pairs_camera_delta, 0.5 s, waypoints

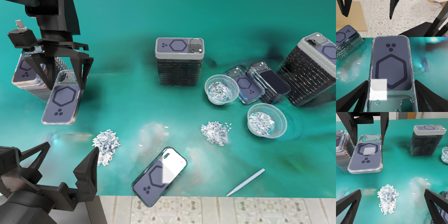R -189 75 313, 9 -60 79, 100 8 -6, 98. L -238 -64 383, 0 95 30, -100 0 1, 70. Camera 512, -1 -44 -90

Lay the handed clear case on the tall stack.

R: position x=+89 y=+61 z=+23 rotation rx=+0.1 ry=+12.2 rz=+24.4 grip=+2 | L: position x=-123 y=-91 z=+51 rotation rx=-0.1 ry=-3.2 rz=-6.5 grip=-5
